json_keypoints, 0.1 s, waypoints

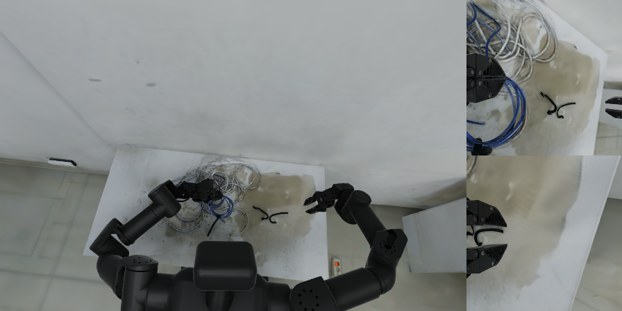R 391 -385 96, -11 33 -94, -96 -29 1, 27. L 403 60 128, 15 -67 -72, -97 -23 1, 4. Camera 69 -16 1363, 41 2 -91, 10 -100 2
{"right": {"points": [404.0, -424.3, 208.4, 413.7, -377.8, 95.7, 368.5, -391.6, 96.0]}, "left": {"points": [384.7, 140.5, 214.3, 391.3, 56.9, 127.7, 414.5, 62.3, 127.4]}}

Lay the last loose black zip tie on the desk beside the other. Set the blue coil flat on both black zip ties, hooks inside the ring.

{"right": {"points": [412.3, -474.8, 219.1, 422.6, -428.8, 106.2, 376.6, -442.5, 106.6]}, "left": {"points": [397.7, 14.7, 195.5, 391.7, -64.0, 104.6, 411.6, -62.8, 104.5]}}
